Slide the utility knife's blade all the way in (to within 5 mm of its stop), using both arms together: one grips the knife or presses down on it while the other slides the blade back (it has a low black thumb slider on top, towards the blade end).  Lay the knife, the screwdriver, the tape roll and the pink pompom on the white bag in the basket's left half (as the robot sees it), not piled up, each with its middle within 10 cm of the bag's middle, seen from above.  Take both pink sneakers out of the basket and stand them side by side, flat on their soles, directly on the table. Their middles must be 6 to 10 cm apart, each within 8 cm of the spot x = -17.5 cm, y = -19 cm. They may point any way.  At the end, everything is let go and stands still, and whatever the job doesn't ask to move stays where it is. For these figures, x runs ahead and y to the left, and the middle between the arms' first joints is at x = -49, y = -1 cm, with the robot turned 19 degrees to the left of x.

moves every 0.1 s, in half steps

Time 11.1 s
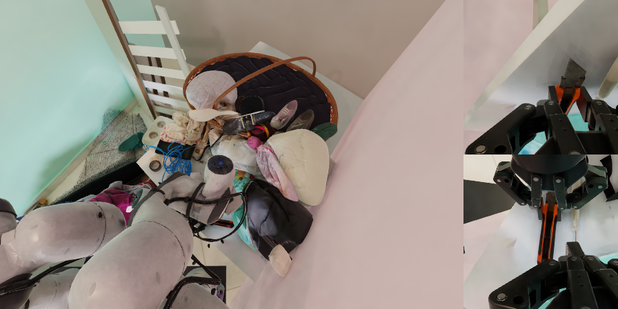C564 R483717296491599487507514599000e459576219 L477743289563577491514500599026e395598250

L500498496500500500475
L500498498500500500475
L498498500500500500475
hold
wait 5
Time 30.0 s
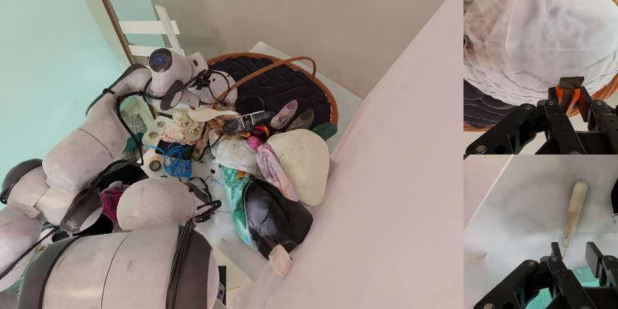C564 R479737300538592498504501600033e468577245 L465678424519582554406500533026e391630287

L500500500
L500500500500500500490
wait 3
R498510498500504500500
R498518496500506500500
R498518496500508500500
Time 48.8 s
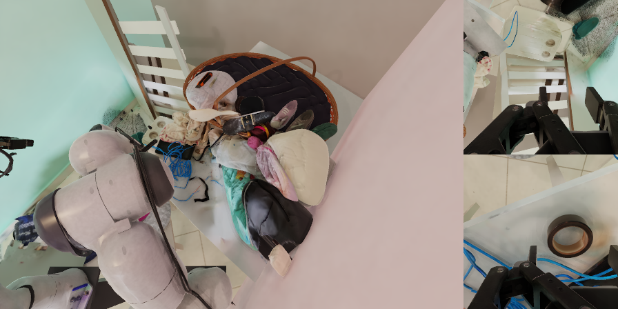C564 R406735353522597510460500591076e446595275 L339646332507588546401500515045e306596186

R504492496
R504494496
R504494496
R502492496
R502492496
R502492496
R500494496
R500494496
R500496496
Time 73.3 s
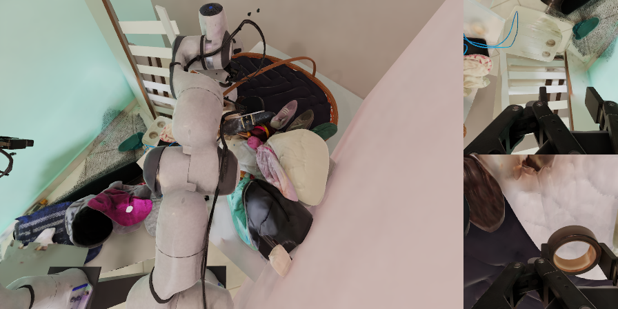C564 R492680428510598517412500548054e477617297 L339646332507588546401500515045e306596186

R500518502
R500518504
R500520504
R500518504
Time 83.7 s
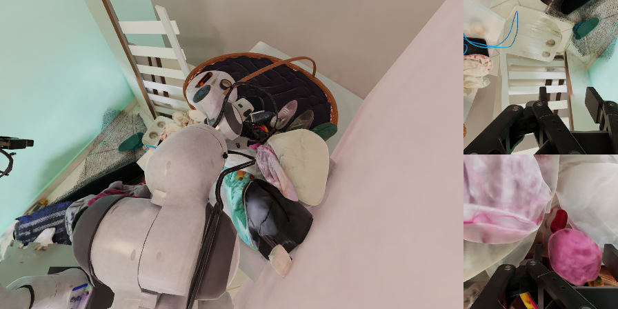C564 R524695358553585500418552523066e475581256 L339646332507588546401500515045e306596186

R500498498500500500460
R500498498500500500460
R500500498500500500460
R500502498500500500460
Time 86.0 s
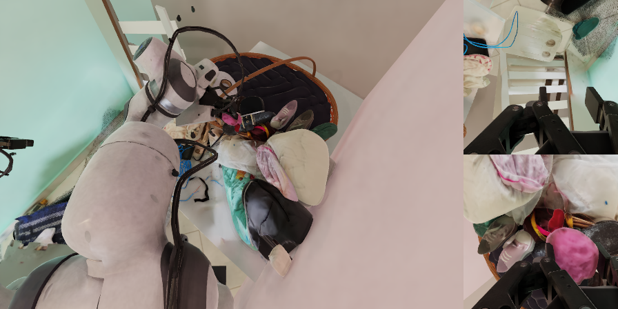C564 R498653362557582507419555519044e468576241 L339646332507588546401500515045e306596186

R394474629491440509490
R394500657489430509490
R394516677489426509490
R406534680491428509490
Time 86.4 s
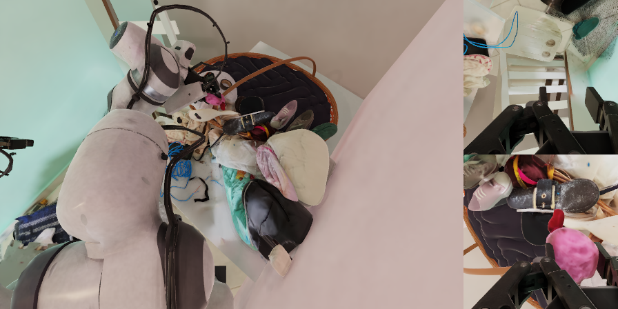C564 R485648377553582521417555494044e466577245 L339646332507588546401500515045e306596186

R418548675491432507490
R436568660492452507490
R449582644492472507490
R464586625494486506490
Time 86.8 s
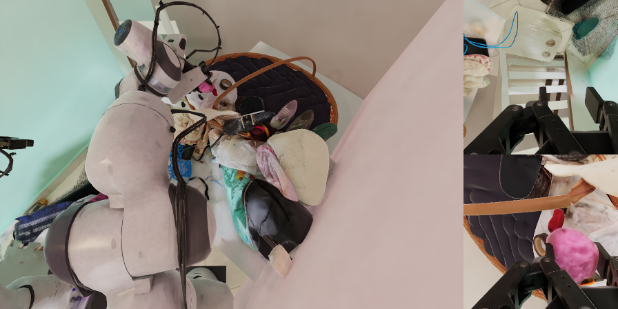C564 R475656398544584532421553471044e466583261 L339646332507588546401500515045e306596186

R473584612496490504490
R481572594496492502490
R490558577498494502490
R492536557
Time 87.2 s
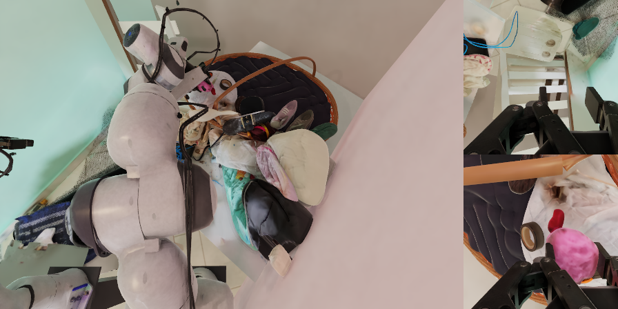C564 R473666408543585532420552469044e466588271 L339646332507588546401500515045e306596186

R493522543
R495512533
R496510528
R496512526
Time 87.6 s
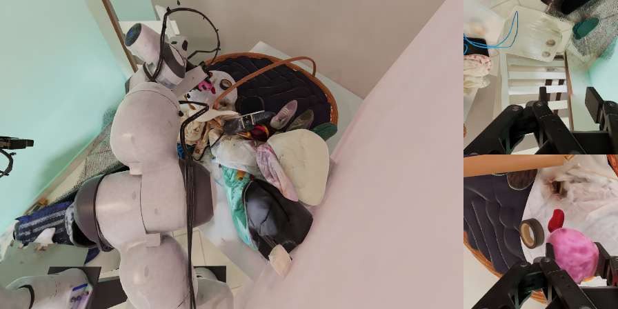C564 R473666410543585532420552469044e466590273 L339646332507588546401500515045e306596186

R496514526
R496514524
R498512520
R499508514
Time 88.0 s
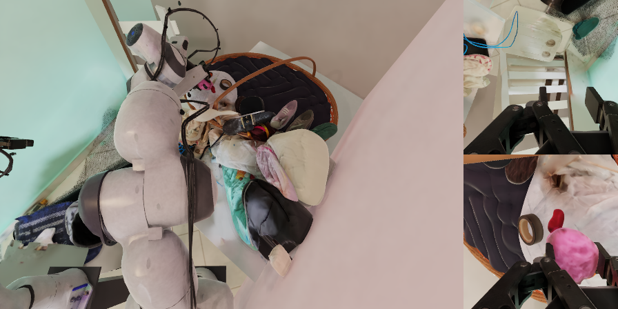C564 R472667412542585532421552468044e466591275 L339646332507588546401500515045e306596186

R498502506
hold
R500496496
R500496494
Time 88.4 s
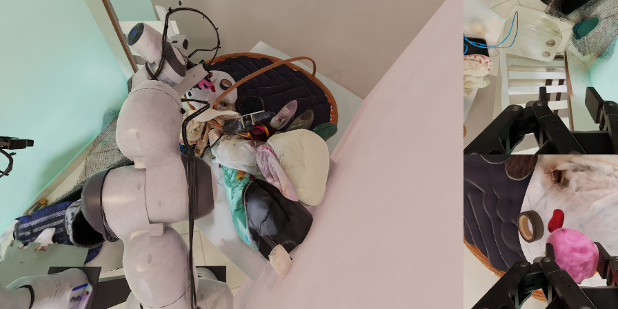C564 R472668414542585533421552467044e466592277 L339646332507588546401500515045e306596186

R499498492
R499498492
R499498492
R499498492
R501498492
R499498492
R499498492
R499500492
R499500492
R499502492
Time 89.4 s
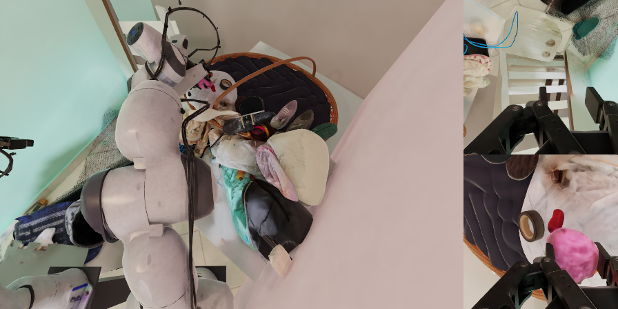C564 R472668413542585533421552467044e466592276 L339646332507588546401500515045e306596186

R499502492
R500502494
hold
R500508500
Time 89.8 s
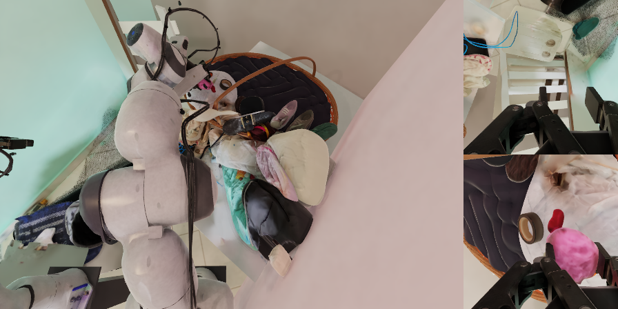C564 R472668413542585533421552467044e466591276 L339646332507588546401500515045e306596186

R498514500
R498514502
R498516504
R498518506
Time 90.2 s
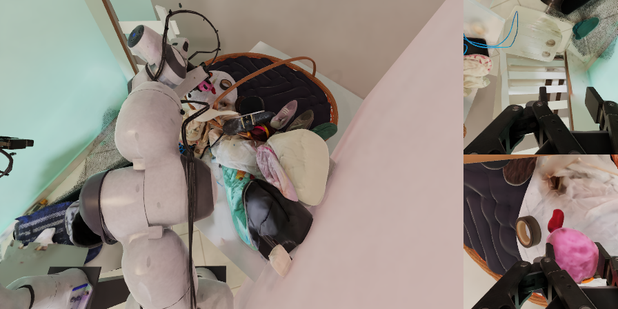C564 R472669412542585532421552467044e466591276 L339646332507588546401500515045e306596186

R497516508
R497520510
R497522510
R497520510
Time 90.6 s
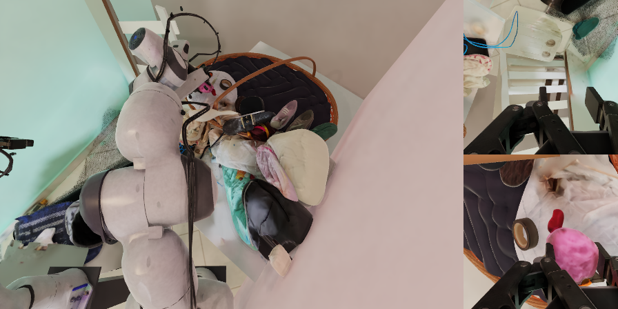C564 R472671411542585532421551466044e466591276 L339646332507588546401500515045e306596186

R497522512
R497526512
R500500500500500500490
hold
hold
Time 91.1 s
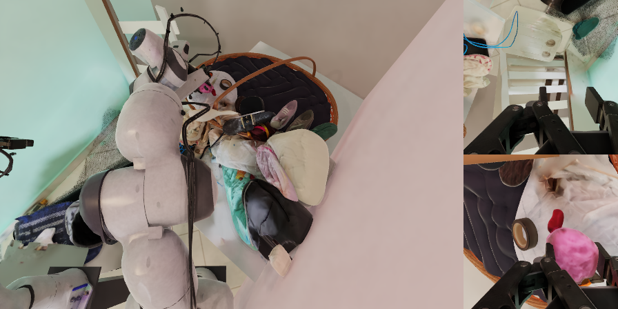C564 R472671411542585532421551466044e466591276 L339646332507588546401500515045e306596186

hold
hold
hold
R500502500500500500523
R500502500500500500523
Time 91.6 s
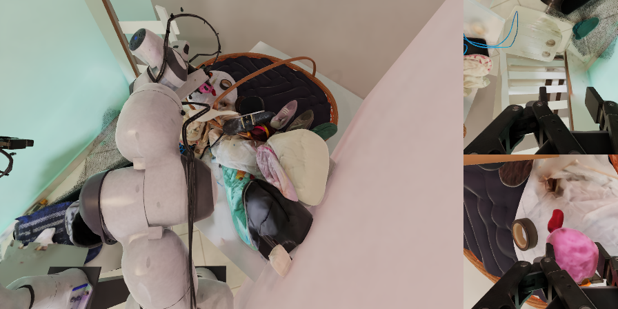C564 R472671411542585532421551466047e466591276 L339646332507588546401500515045e306596186

R500502500500500500523
R500502502500500500516
hold
hold
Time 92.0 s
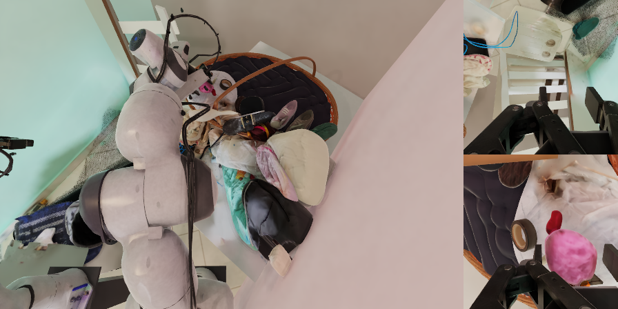C564 R472672411542585531421551466067e466591276 L339646332507588546401500515045e306596186

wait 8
R492480497
R483460491
R476436480
R474418470
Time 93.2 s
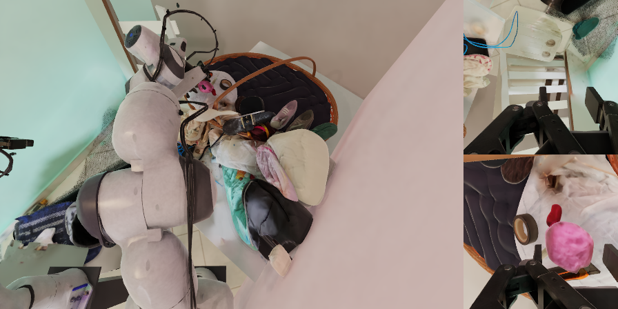C564 R470667411542585533421552466067e466590274 L339646332507588546401500515045e306596186

R486412455498508504500
R500414446499514508500
R536420427501530514500
R565426411502542522500
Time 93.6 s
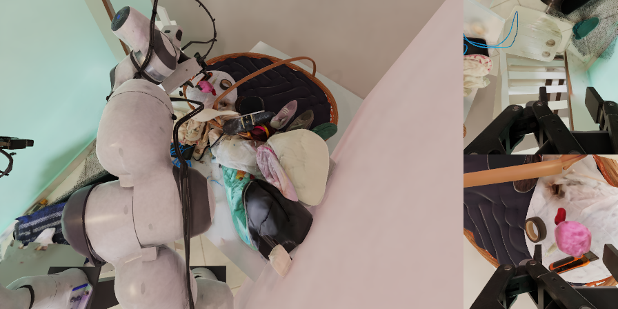C564 R471653404541586530417549473067e466586267 L339646332507588546401500515045e306596186

R603438404504556528500
R628450400506564530500
R648472414507568532500
R657492427507570534500
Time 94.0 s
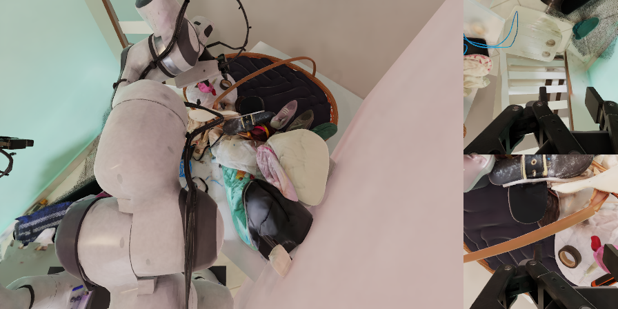C564 R487645393536591522407538497067e469582259 L339646332507588546401500515045e306596186

R662508445507572534500
R665516457507572534500
R666518465507572534500
R664514473509572533500
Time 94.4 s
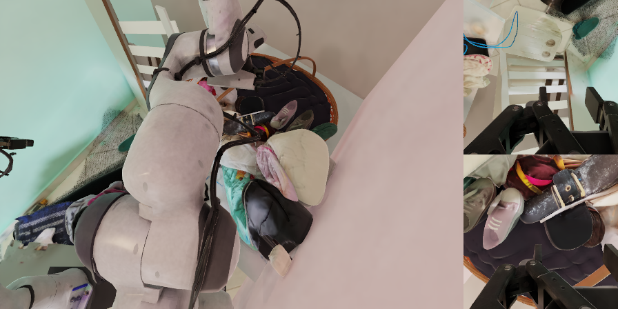C564 R517646383525596513409519536067e476581258 L339646332507588546401500515045e306596186

R659516485508570531500
R654520494507568532500
R631532508504560528500
R614542521502552526500
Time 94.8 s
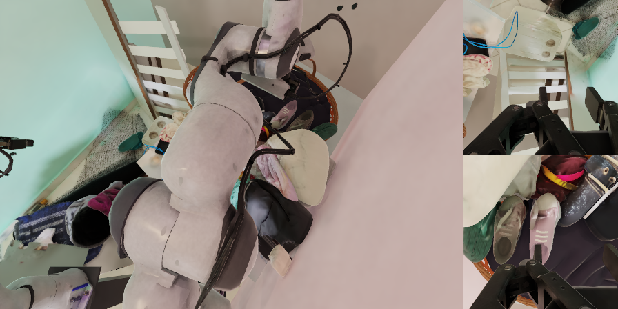C564 R538647379515598511421506561067e482584261 L339646332507588546401500515045e306596186

R593564535498536520500
R582580546495522514500
R566584549493512511500
R552584550493508509500
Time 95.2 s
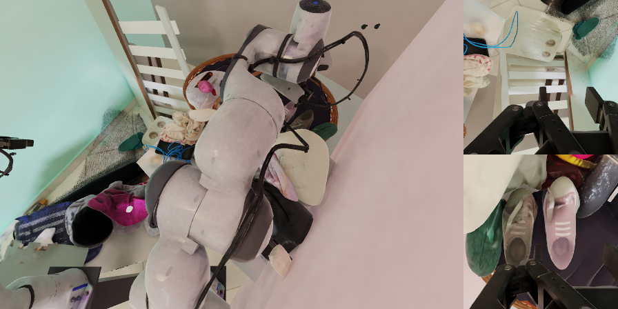C564 R552659382508599507430500571067e490592271 L339646332507588546401500515045e306596186

R538566545494504506500
R529550538494502506500
R518526527
R511510517
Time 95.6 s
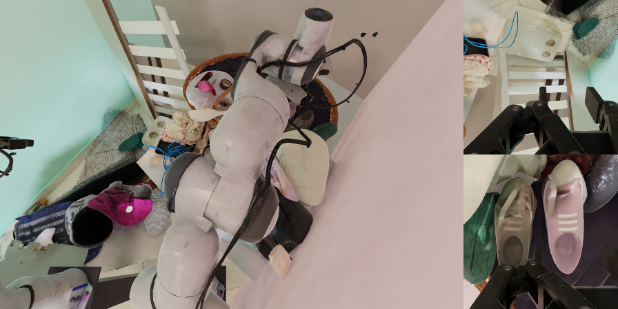C564 R556667386506600505431501572067e494599278 L339646332507588546401500515045e306596186

R507500513
R503498510
R503500508
R503504508
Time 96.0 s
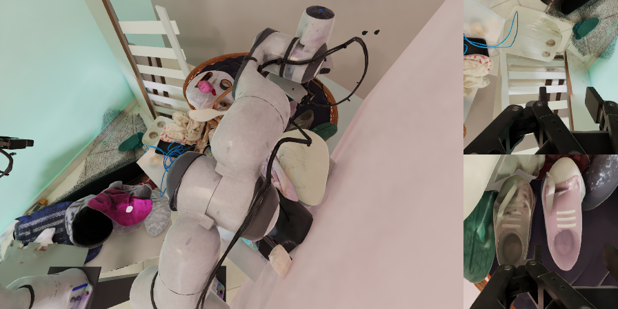C564 R556666387505600505431500572067e495600279 L339646332507588546401500515045e306596186

R504506506
R504506506
R504504504
hold
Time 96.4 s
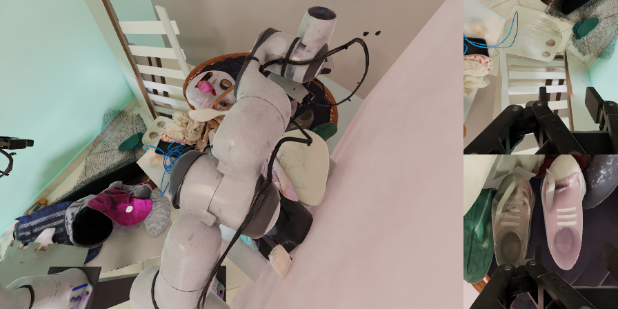C564 R557667388505600504431500572067e495601280 L339646332507588546401500515045e306596186

hold
R496498498
R496498498
R496498498
R496498496
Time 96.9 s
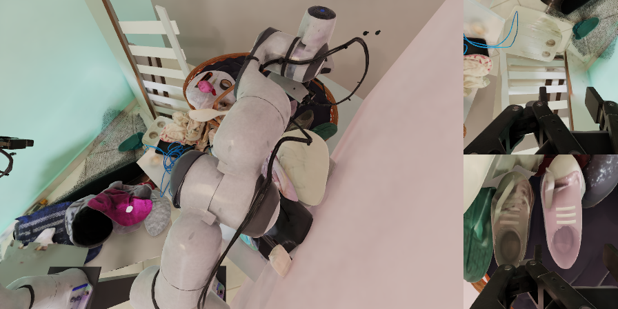C564 R557667388505600504431500572067e495602280 L339646332507588546401500515045e306596186

R498498496
R498498496
R498500496
R498500496
R498500496
R498500496
R498500496
R498500496
R498500496
R498500496
R493498489
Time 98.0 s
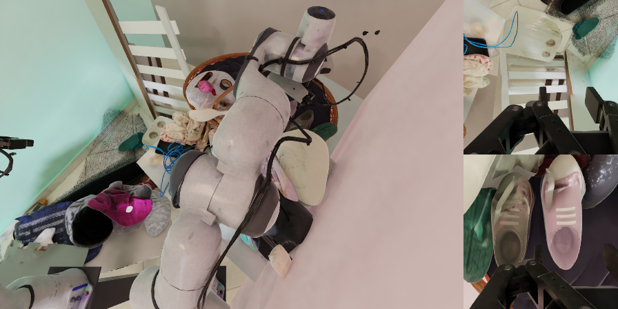C564 R557667388505600504431500572067e495601280 L339646332507588546401500515045e306596186

R488498479
R484516473498500502500
R484532471
R488532481
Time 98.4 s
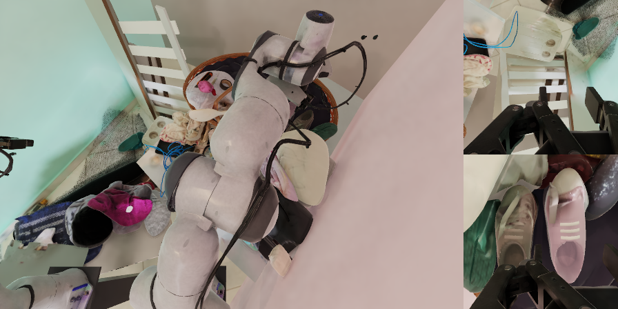C564 R555669384503600502431501572067e494599278 L339646332507588546401500515045e306596186

R493538491500498500500
R496536496
R500530502500498500500
R502528506
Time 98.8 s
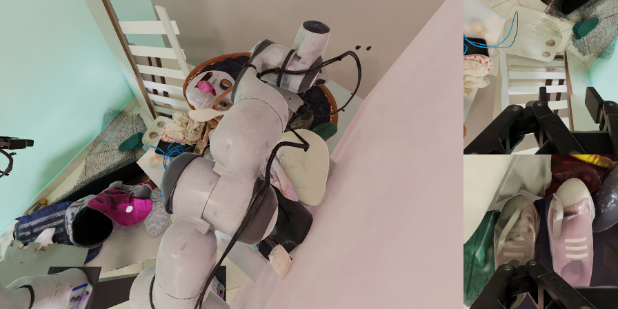C564 R554674382502600501431501572067e493598277 L339646332507588546401500515045e306596186

R503524508
R505522512
R505522514
R505522514
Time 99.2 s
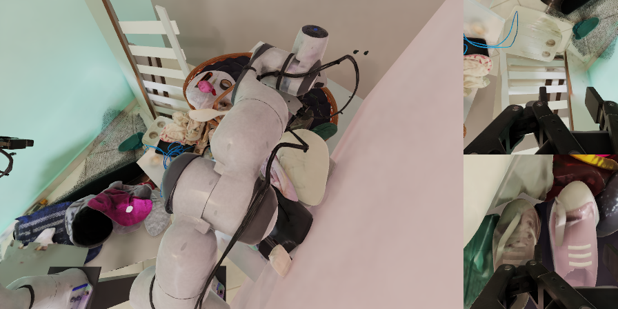C564 R553677381502600500431501572067e493598277 L339646332507588546401500515045e306596186

R505524514
R505520514
R505514516
R505510516
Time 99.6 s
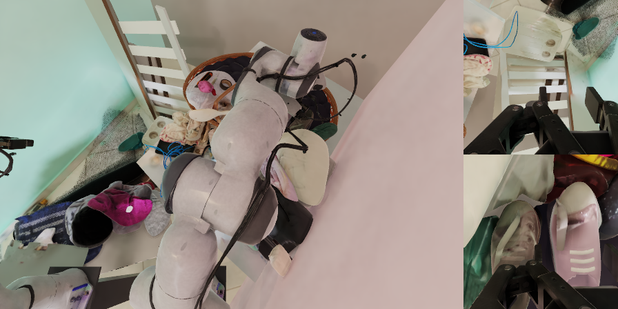C564 R553679381502600500431501572067e493598277 L339646332507588546401500515045e306596186

R505508516
R505508516
R505508516
R505506514
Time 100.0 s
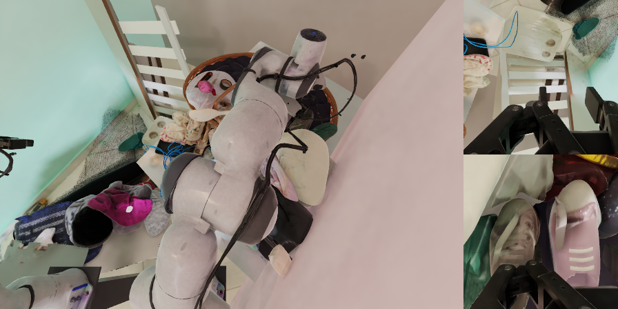C564 R553679382503600501431501572067e493598277 L339646332507588546401500515045e306596186

R505506512
R503506510
R503504508
R502500506
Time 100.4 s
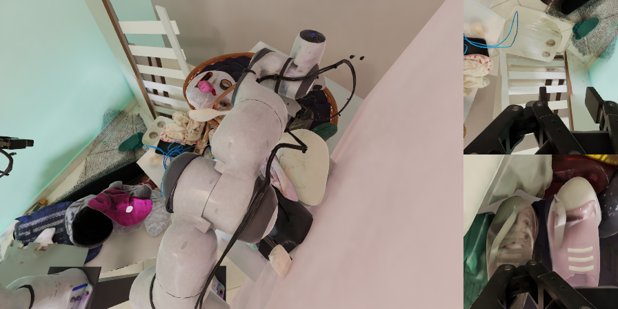C564 R554680383503600502430501572067e494598278 L339646332507588546401500515045e306596186

R502498504
R502498504
R502498504
hold
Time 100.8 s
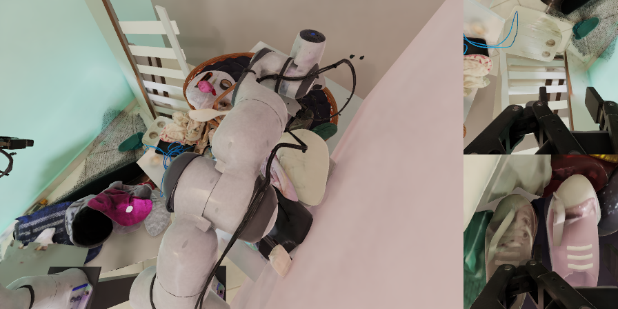C564 R554680383503600502430501572067e494598278 L339646332507588546401500515045e306596186

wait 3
R500498496
R500498496
R500498496
R500498496
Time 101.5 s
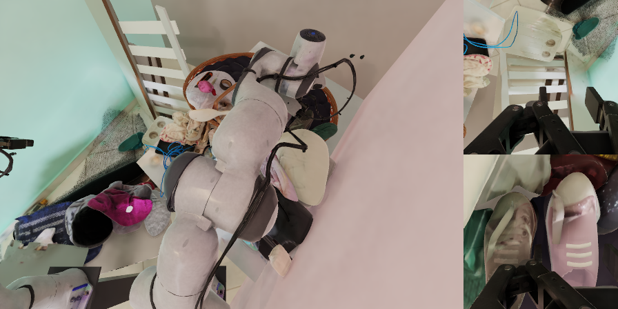C564 R554680384503600502430501572067e494599278 L339646332507588546401500515045e306596186

hold
hold
hold
hold
hold
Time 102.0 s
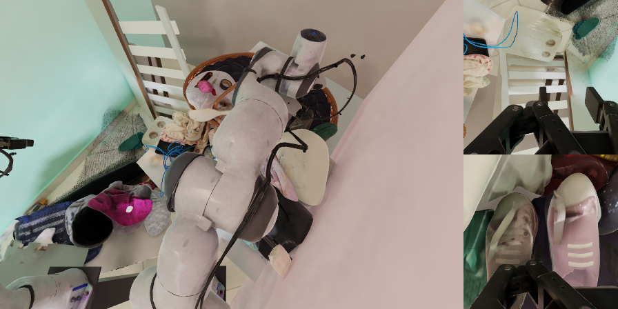C564 R554680383503600502430501572067e494599278 L339646332507588546401500515045e306596186

R498500500500500500460
R498500500500500500460
R498500498500500500460
R500500498500500500460
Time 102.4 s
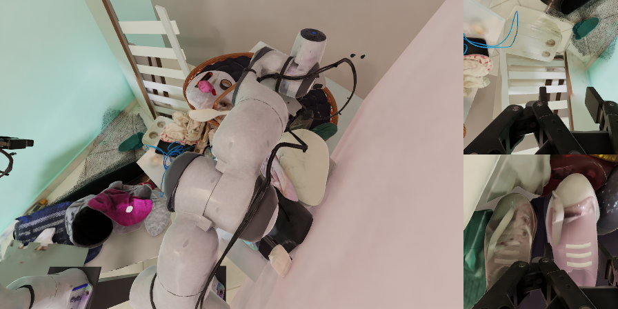C564 R554680383503600502430500572047e494599278 L339646332507588546401500515045e306596186

R500502498500500500460
R500502498500500500460
R500502498500500500460
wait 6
R500480498
R500458496
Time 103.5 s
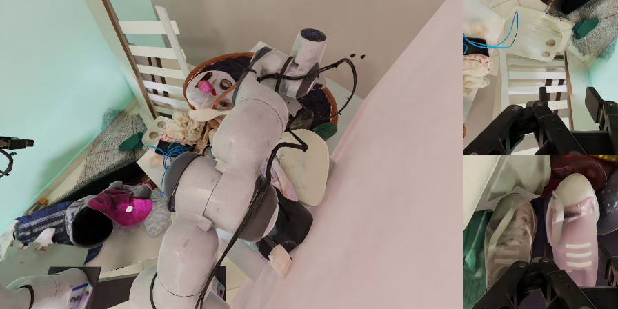C564 R554679383503600502430500572047e494599278 L339646332507588546401500515045e306596186

R496424494
R493394492
R485362489506500496490
R477346486511500491490
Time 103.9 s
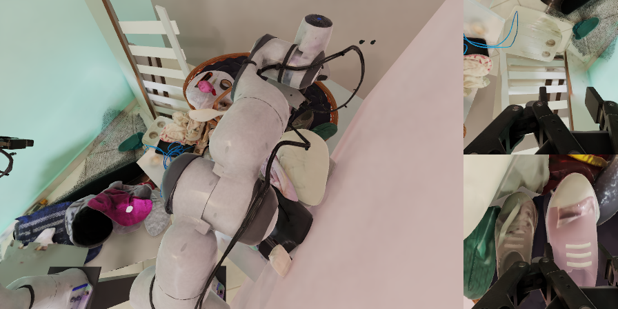C564 R553667383503600503430500572047e493596276 L339646332507588546401500515045e306596186

R460354473511496489490
R445370462509494487490
R419412440499476490490
R400446424491460491490
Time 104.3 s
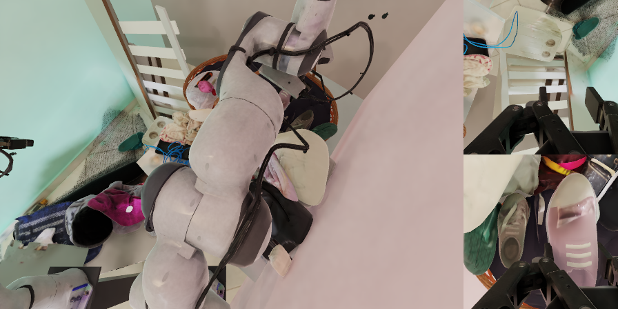C564 R545649380504600509425497567047e488589267 L339646332507588546401500515045e306596186

R378478403485444491490
R363494390483436491490
R358504381483432489490
R358508373483430489490
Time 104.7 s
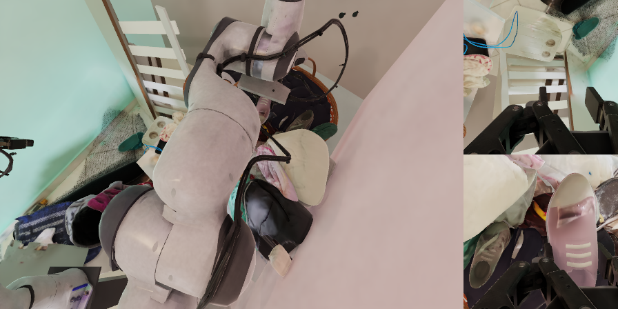C564 R525649369502600503408501539047e480581255 L339646332507588546401500515045e306596186

R367520368483428489490
R377530367483428489490
R393546366485428491490
R405558367485428491490
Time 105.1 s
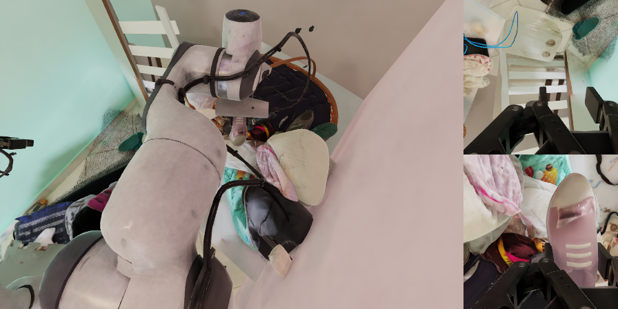C564 R504655352502600494400502502047e472576241 L339646332507588546401500515045e306596186

R422574370487428491490
R430584371489428491490
R438596373491426491490
R444602372491426491490
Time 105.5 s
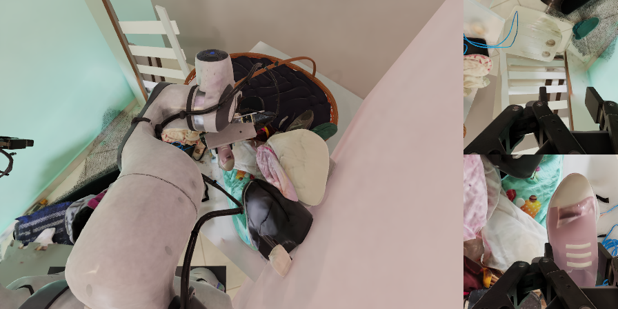C564 R491669334505599487406500465047e468575228 L339646332507588546401500515045e306596186

R448606372493426491490
R448608374493426491490
R455612381495428492490
R461618391495432492490
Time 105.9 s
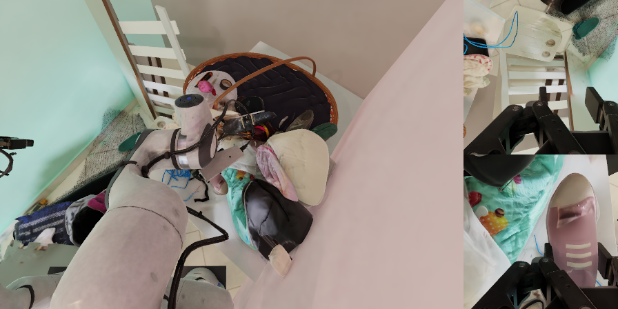C564 R482688316510598482425496434047e466575219 L339646332507588546401500515045e306596186

R474630404504452494490
R483640415511472493490
R494642430518484495490
R501638440518490495490
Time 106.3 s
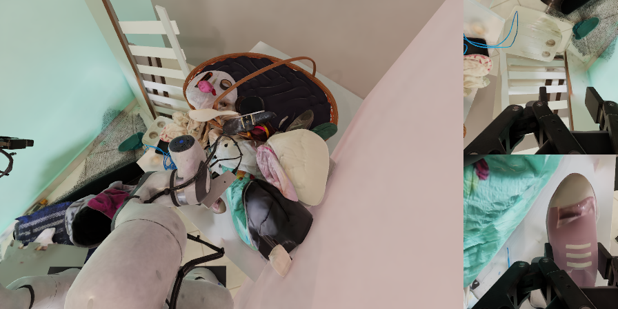C564 R478710304513598487436498423047e466575218 L339646332507588546401500515045e306596186

R504622454516496495490
R509614467512500495490
R515602481508500495490
R515596489
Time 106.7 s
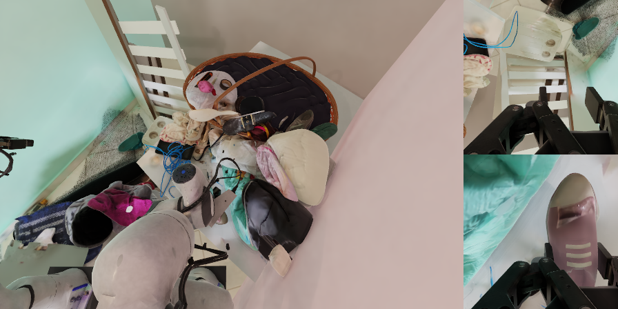C564 R480727297515599493437504422047e467575225 L339646332507588546401500515045e306596186

R514582495
R508568497
R502550504
R499534510
